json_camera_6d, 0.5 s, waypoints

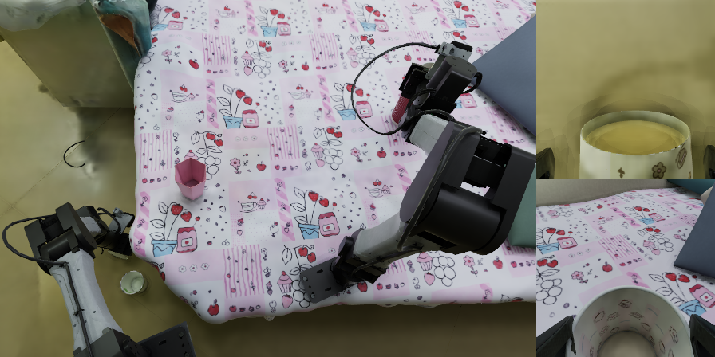R 384 -244 711, 41 -64 65, 90 39 -19, 70. L -520 229 1092, -4 30 95, 96 27 -5, 92. Camera 1161, 8 -41 -91
{"right": {"position": [0.384, -0.244, 0.711], "rotation": [0.133, -0.662, -0.737, 0.902, 0.389, -0.186], "gripper": 0.070}, "left": {"position": [-0.520, 0.229, 1.092], "rotation": [0.274, -0.913, 0.303, 0.961, 0.272, -0.050], "gripper": 0.092}}

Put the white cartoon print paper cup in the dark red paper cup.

{"right": {"position": [0.379, -0.223, 0.739], "rotation": [0.151, -0.698, -0.700, 0.904, 0.384, -0.188], "gripper": 0.069}, "left": {"position": [-0.520, 0.230, 1.092], "rotation": [0.271, -0.914, 0.302, 0.962, 0.270, -0.047], "gripper": 0.092}}
